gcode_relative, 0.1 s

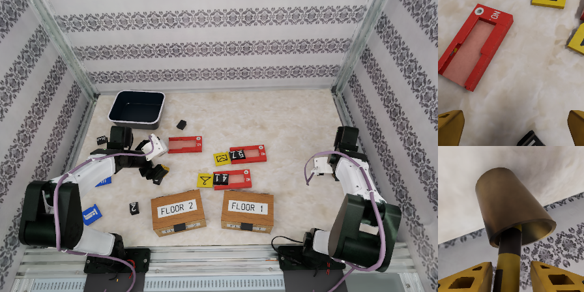R 268 -460 100, 33 -51 -79, 93 1 38, 26. L 322 185 88, 40 -56 -73, -87 -48 -11, 77. Camera -167 -41 893, 56 2 -83, -1 -100 -3

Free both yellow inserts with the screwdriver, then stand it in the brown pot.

T1 G91 G1 X-0.3 Y-0.1 Z-0.3 A0.1 B0.1 C0.0 S39.3
T2 G91 G1 X-4.2 Y-8.2 Z-1.6 A-1.0 B0.2 C-3.9 S76.0
